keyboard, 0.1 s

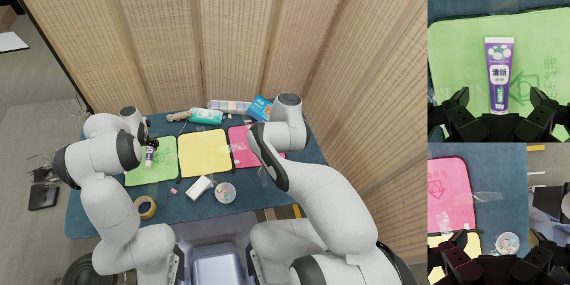R 214 846 485, -1 100 -1, 6 -1 -100, 85. L -383 1085 659, -1 100 2, 100 1 7, 85. Camera 1153, -2 84 54, 100 2 0

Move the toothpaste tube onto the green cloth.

L> r4
